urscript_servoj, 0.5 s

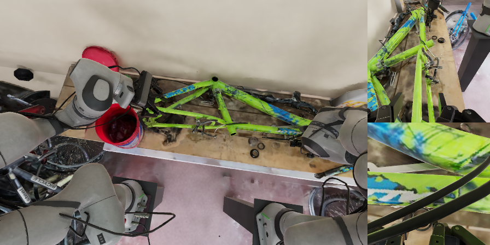R joints 13 17 -18 -150 114 170 -125, 386 -445 17, 31 5 -95, 14 -99 0, 34. L joints -57 -39 62 -155 -19 134 103, 385 219 260, 0 -74 -67, -100 2 -2, 57. Camera 103 100 1007, 29 4 -96, 15 -99 0
servoj([0.2306, 0.2884, -0.3167, -2.6234, 1.9888, 2.9747, -2.1820]) # right
rq_move(156) # right
servoj([-0.9894, -0.6815, 1.0825, -2.7078, -0.3367, 2.3313, 1.8037]) # left
rq_move(92) # left

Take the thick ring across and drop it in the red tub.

servoj([0.1433, -0.0200, -0.3594, -2.8879, 1.4745, 2.7766, -1.7081]) # right
rq_move(254) # right
servoj([-1.4752, -0.6548, 1.2468, -2.6572, -0.6159, 2.5995, 1.8351]) # left
rq_move(73) # left
